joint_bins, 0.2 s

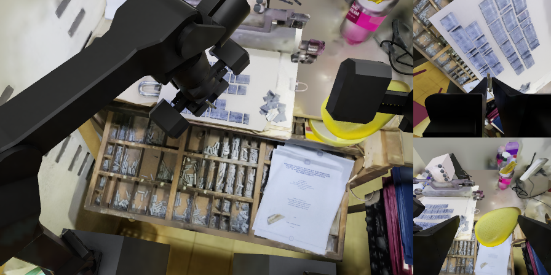R joints 0 61 84 -61 0 1, 283 -233 342, 80 -1 -60, -2 -100 -1, 86. L joints -35 103 101 -72 0 -86, 323 5 181, 22 -15 -96, 75 -61 27, 5. Camera 60 -24 614, 40 5 -92, 12 -99 0

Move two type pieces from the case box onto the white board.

128 128 128 128 128 128 255 120 155 157 124 128 118 0
